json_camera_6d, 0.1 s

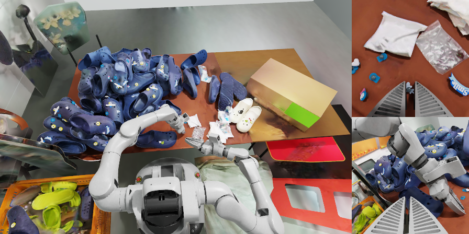R 73 146 1188, -85 -22 48, 53 -40 75, 7. L 59 112 1456, 27 36 89, 58 67 -45, 16. Camera 1298, -1 -55 -84
{"right": {"position": [0.073, 0.146, 1.188], "rotation": [-0.029, -0.888, -0.458, 0.528, -0.403, 0.748], "gripper": 0.007}, "left": {"position": [0.059, 0.112, 1.456], "rotation": [0.765, -0.644, 0.024, 0.583, 0.675, -0.453], "gripper": 0.016}}

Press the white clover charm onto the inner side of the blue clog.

{"right": {"position": [0.073, 0.146, 1.188], "rotation": [-0.028, -0.889, -0.458, 0.529, -0.402, 0.748], "gripper": 0.007}, "left": {"position": [0.058, 0.111, 1.455], "rotation": [0.766, -0.642, 0.023, 0.581, 0.677, -0.452], "gripper": 0.015}}
